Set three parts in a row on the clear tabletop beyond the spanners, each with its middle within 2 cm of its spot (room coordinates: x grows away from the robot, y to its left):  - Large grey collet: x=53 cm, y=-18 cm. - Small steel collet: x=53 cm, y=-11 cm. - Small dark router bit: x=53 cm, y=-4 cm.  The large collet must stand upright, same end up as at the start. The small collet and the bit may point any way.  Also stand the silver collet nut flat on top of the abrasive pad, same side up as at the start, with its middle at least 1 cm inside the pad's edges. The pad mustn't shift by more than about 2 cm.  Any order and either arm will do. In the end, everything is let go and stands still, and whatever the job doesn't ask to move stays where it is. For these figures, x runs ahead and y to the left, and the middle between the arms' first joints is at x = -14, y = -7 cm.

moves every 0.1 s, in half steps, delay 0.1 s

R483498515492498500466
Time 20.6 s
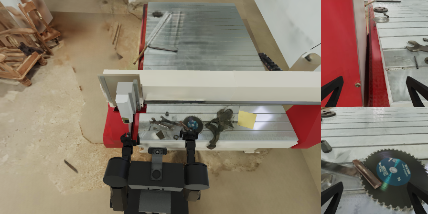C557 R562825411505538592600501494099e564821291 L447822398506535594600501494099e430817278

R468492534488496501466 L496500500
R447480555488494501481 L496502500
R437480561486494501500 L496500500
R443486551488494503500 L496500500
R444492549484494501500 L496500498
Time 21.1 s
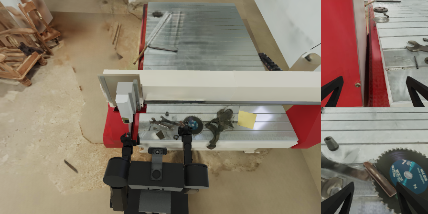C557 R552824418501551586600500498065e561821302 L447822398506535594600501494099e430817278

R447494551482494499500
R443486555486492501500e492486581
R443488553484492501500e494482582
R443496553482492499500
R449498551484494499500
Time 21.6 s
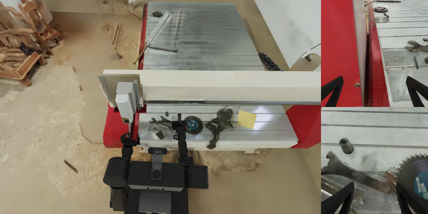C557 R540824429497566575600500504065e558819320 L447822398506535594600501494099e430817278

R439498551484492499500
R442502547482494499500e490470577
R452502545484496499500e498468572
R468498534492494496500
R479502527492498498500
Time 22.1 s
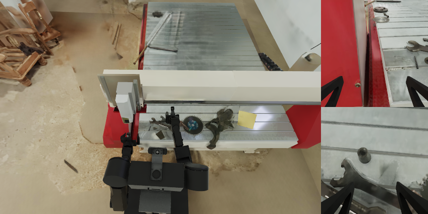C557 R527823440493576564600500510065e555812338 L447822398506535594600501494099e430817278

R475504521490498499500
R469498524494496498500e500478540
R473492523498496500500e508478536
R487496519498496496500
R503500516496502496500
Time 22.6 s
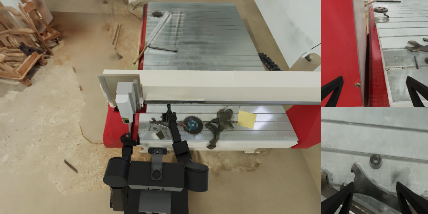C557 R521824443491580559599502513065e554809345 L447822398506535594600501494099e430817278

R501500516496502496500
R493496516498498498500e511480527
R491494516498498498500e513480527
R503494514500500494500
R516498509
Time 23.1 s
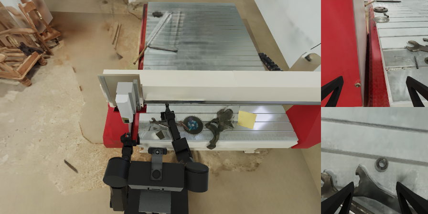C557 R518825445490582556599502514065e554806349 L447822398506535594600501494099e430817278

R514500505
R514498505
R514498505
R514498505
R512498505
R506496506
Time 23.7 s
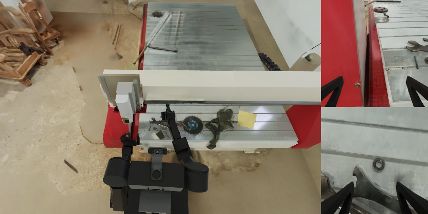C557 R519825445491583556599502513065e555806349 L447822398506535594600501494099e430817278

R502496504
hold
hold
hold
R503512514
R506522530
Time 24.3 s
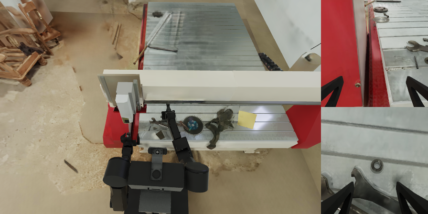C557 R520825446492582556599501513065e555805350 L447822398506535594600501494099e430817278

R506532532
R501532526
R497530518e505484520
R495520510e507486516
R499512510
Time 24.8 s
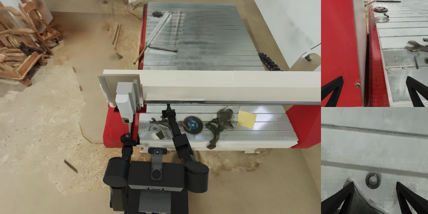C557 R520831453492582556599501512065e555802354 L447822398506535594600501494099e430817278

R501514510
R498518506
R494516506
R492514506
R488510509
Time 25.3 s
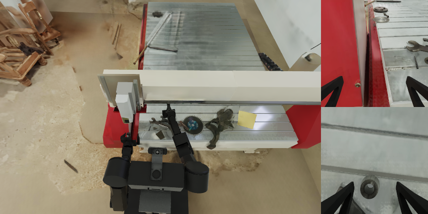C557 R522835455494582556599499512065e556800357 L447822398506535594600501494099e430817278

R488508507e505488514
R488506503e505490510
R494500502
hold
hold
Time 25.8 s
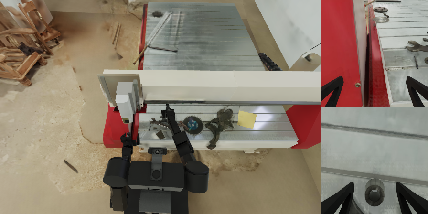C557 R519836456492583556599501513065e556798358 L447822398506535594600501494099e430817278

hold
hold
R502498500500500500460
R502498500500500500460
R502498500500500500460
R500498500500500500470
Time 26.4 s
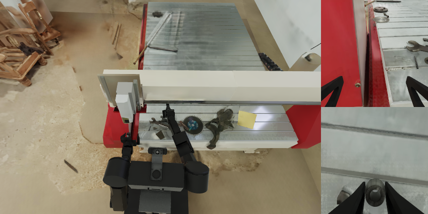C557 R520836456492583556599501513030e556798358 L447822398506535594600501494099e430817278

R500498500502500500471
R498498500502500500471
R498500500500500500471
R502478504
R508454508
R530452533
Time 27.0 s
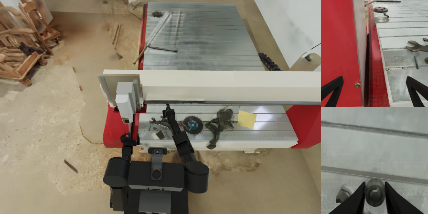C557 R521835455493585553599500513029e557797360 L447822398506535594600501494099e430817278

R543456552508500502490
R551472551
R542494532
R525520515
R512526509
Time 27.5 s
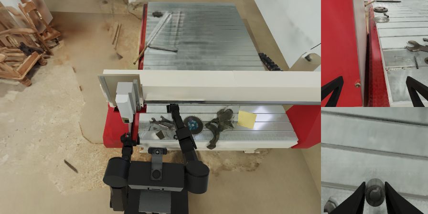C557 R529829464493582557599499513029e561792364 L447822398506535594600501494099e430817278

R511524509
R509514512
R507506512
R505506510
R504508508e507486510
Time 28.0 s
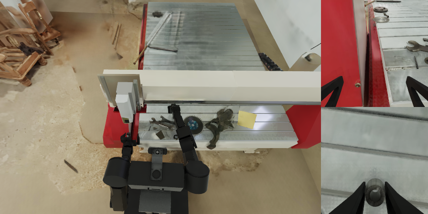C557 R531834466493582556599499513029e561790365 L447822398506535594600501494099e430817278

R504510508e507486512
R511506509
R506502506
hold
hold
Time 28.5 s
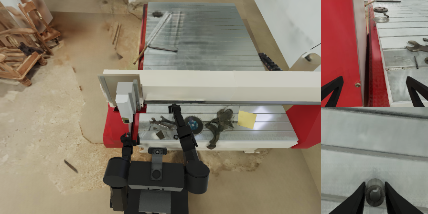C557 R533836467493582556599500512029e562788367 L447822398506535594600501494099e430817278

hold
R498500502500498500531
R498500502500498500531
R500500500500500500527
R500502498500500500507
R500504498
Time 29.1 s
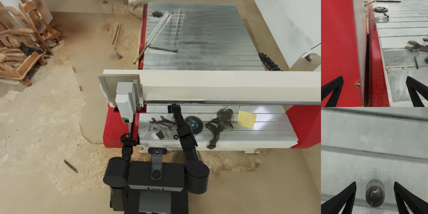C557 R532836468492582556599501513058e562788367 L447822398506535594600501494099e430817278

R500504498
R500504498
R501482484
R503456472
R493442472506488502500
R482448469506478502500
R478462465504470500493
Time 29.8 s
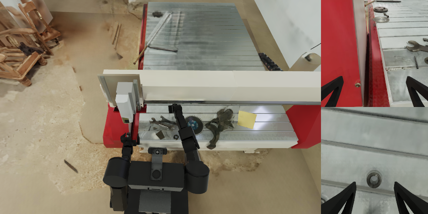C557 R533829463490583555598501517059e566791364 L447822398506535594600501494099e430817278

R474472463504464500493
R474488461504466500500
R472496459502466500500
R468504458500464500500
R468502462502464500500
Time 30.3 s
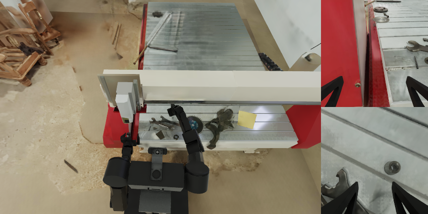C557 R526825453473583549588501548052e574793359 L447822398506535594600501494099e430817278

R470502461502464500500
R470504461502466500500
R470508461500466500500
R468508460500464500500
R472506461500466500500
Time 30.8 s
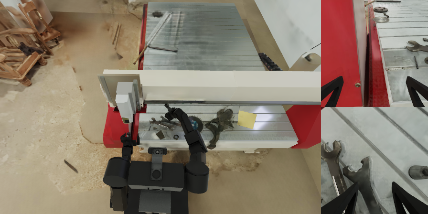C557 R518825443457582538567501574052e578792358 L447822398506535594600501494099e430817278

R474504465500466500500
R474502465502466498500
R474500469500466498500
R472496471502466500500
R475496473502468500500
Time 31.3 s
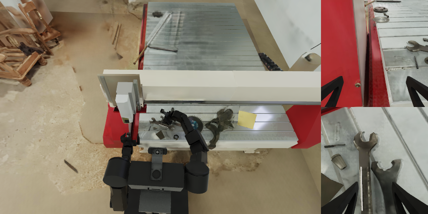C557 R510827432447582522539501592052e580790359 L447822398506535594600501494099e430817278

R474498467500466498500
R474498469500466498500
R481494487500482500500
R481494489500484500500
R475496479500476502500
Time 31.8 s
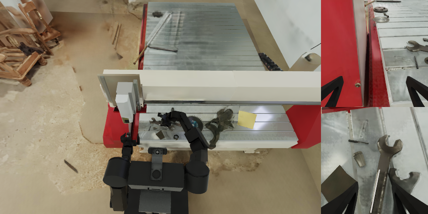C557 R506827424443582506512501599052e579786363 L447822398506535594600501494099e430817278

R471494483500478500500
R474492493500488500500
R472492491500490502500
R473494487500486502500
R473494487500486502500
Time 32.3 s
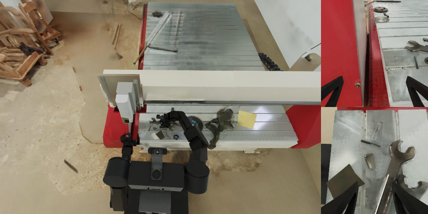C557 R503827420443582498499501600052e578784365 L447822398506535594600501494099e430817278

R474490491502488502500
R474490491502486502500
R473492489500486502500
R476494497500492500500
R480494499
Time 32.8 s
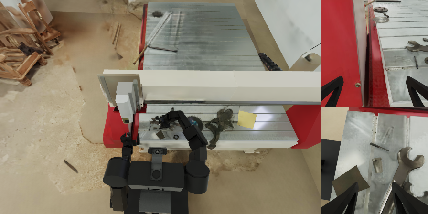C557 R501826418443582493490501599052e576783367 L447822398506535594600501494099e430817278

R484494499
R484494501
R484494501
R486494501
R486494499
R492496500
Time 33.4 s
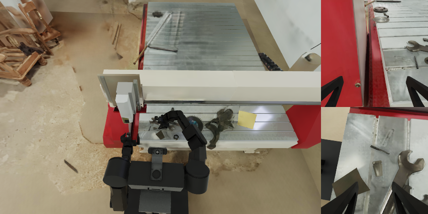C557 R499826418443582493489501599052e575782367 L447822398506535594600501494099e430817278

hold
hold
hold
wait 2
R490514501
R480530501
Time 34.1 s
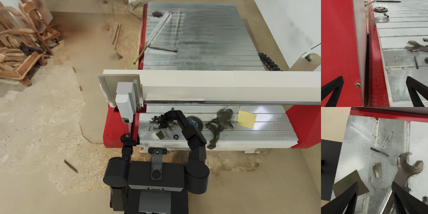C557 R499826418443582493489500599052e574782368 L447822398506535594600501494099e430817278

R472536497
R476534497
R484530499
R496522498
R496518496e498496504
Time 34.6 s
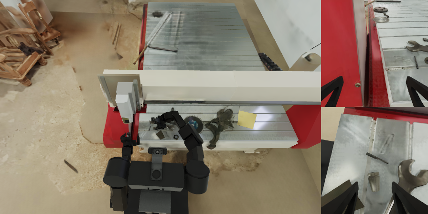C557 R493832419443582493488499599052e569783369 L447822398506535594600501494099e430817278

R494520496e498494504
R500526494
R500518502
R492514502
R490514501
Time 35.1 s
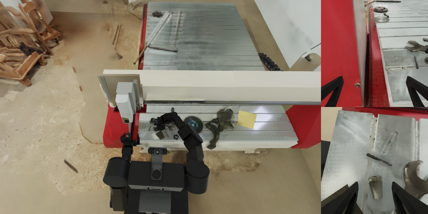C557 R491836418443582493489501599052e568783369 L447822398506535594600501494099e430817278

R494510500
R500506500
R502504502
hold
hold
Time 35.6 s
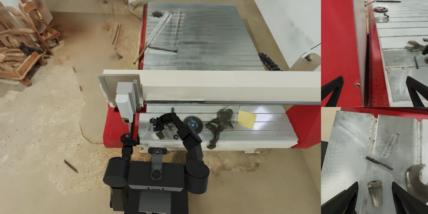C557 R490838418443582492488501599052e566783370 L447822398506535594600501494099e430817278

hold
hold
R502500500500500500460
R502500500500500500460
R502500500500500500463
R500500500500500500478
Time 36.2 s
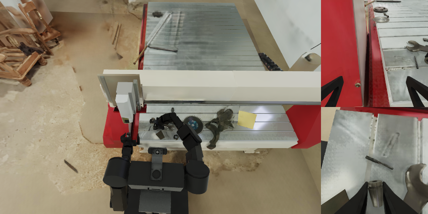C557 R490838418443582492489501599022e566783370 L447822398506535594600501494099e430817278

R502500500500500500478
R500500500500500500478
R502476502500504500490
R502452504500510500490
R505442520504524504490
R518446533504534506490
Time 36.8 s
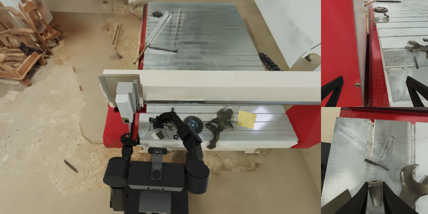C557 R489832420444583496495501600022e567783369 L447822398506535594600501494099e430817278

R534474536500538504490
R538490544500538502490
R537494548502538502490
R537498552502538502490
R539500550500538502490
